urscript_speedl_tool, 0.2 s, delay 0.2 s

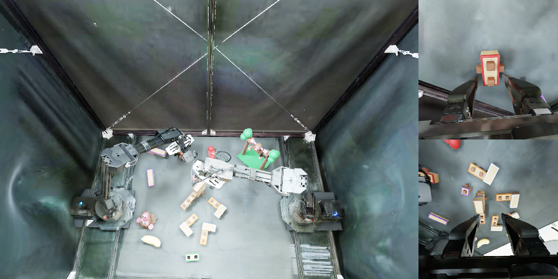R 7 1057 312, 2 100 0, 77 -1 -64, 45. L -137 1222 538, 1 100 0, -82 1 -57, 51. Camera 1241, 1 89 45, 100 -2 0

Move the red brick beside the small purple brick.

speedl(in_tool([0.000, 0.000, 0.000, 0.00, 0.00, 0.00]), a=5) # right
rq_move(65) # right
speedl(in_tool([0.001, -0.001, -0.001, 0.00, 0.00, 0.00]), a=5) # left
rq_move(255) # left
